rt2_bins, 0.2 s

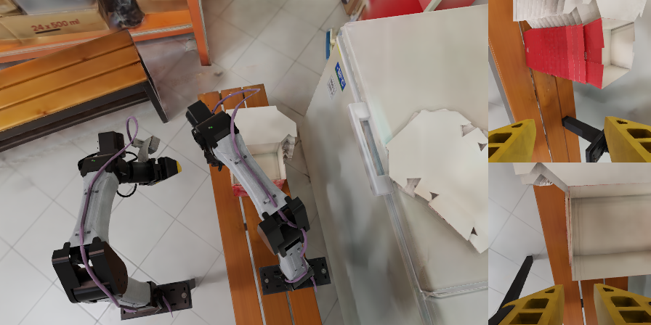R 352 -67 376, 6 -10 -99, -5 -99 10, 21. L 348 97 348, 9 -74 -66, -6 -67 74, 50. Camera 75 -68 1222, 29 -5 -96, -16 -99 0

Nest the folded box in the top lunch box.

1 128 128 128 128 128 128 196 128 128 128 128 128 128 121
